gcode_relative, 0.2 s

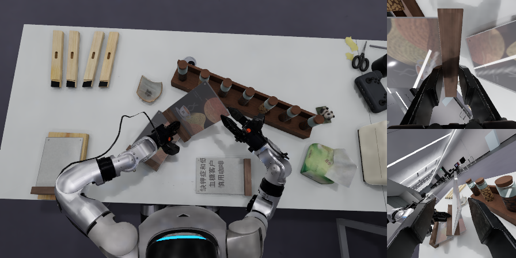R 334 -136 205, 70 71 9, 60 -51 -62, 52. L 325 21 94, 56 -53 -64, -24 63 -74, 23. Camera 155 2 849, 20 -5 -98, -2 -100 5

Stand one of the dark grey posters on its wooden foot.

T1 G91 G1 X12.7 Y9.3 Z-0.1 A0.5 B-0.5 C0.6 S50.0
T2 G91 G1 X0.0 Y0.0 Z0.0 A0.0 B0.0 C0.0 S0.0
